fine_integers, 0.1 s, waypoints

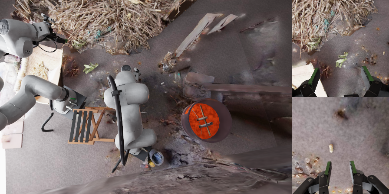R 396 -58 122, 0 1 -100, -31 -95 -1, 45. L 353 412 561, 50 0 -87, -1 -100 -1, 91. Camera 91 -384 1424, 19 10 -98, 47 -88 0
39572,-5761,12208,-30936,4957,-28,4495,35330,41224,56081,-30281,256,-8051,9080

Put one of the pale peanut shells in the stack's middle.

40572,-2179,5923,-30931,5369,-5,4485,35329,41223,56080,-30281,256,-8050,9080
